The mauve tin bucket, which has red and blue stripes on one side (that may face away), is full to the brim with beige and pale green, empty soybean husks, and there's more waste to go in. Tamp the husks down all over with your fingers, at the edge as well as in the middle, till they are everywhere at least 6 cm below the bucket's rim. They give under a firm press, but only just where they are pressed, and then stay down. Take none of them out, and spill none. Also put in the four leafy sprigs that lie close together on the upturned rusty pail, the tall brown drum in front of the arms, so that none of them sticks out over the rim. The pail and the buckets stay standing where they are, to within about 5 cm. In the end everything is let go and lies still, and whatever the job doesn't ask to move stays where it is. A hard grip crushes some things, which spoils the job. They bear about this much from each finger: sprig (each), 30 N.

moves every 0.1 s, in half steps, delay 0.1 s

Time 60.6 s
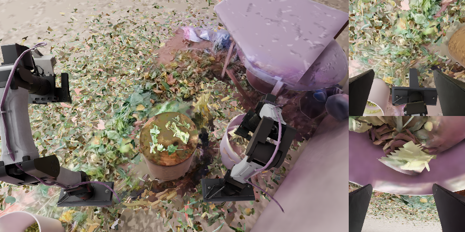C560 R583721368499599513441510420087 L391654360495586551600501507087

hold
R505526498503502499500
R508546497505502498500
R505562487503502497500
R502548486
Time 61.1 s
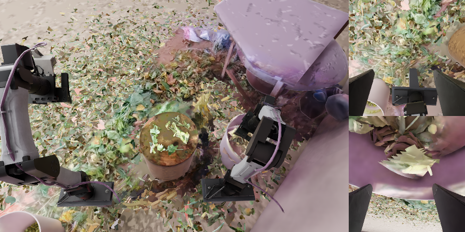C560 R583725369501599517442514420087 L391654360495586551600501507087

R503546486498502499500
R507544494501504498500
R504550491
R503548488496504500500
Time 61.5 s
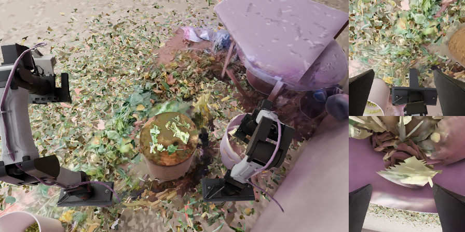C560 R583729369502598520442518420087 L391654360495586551600501507087

R503540488
R503536488496504500500
R504536491496504500500
R504538491495504502500
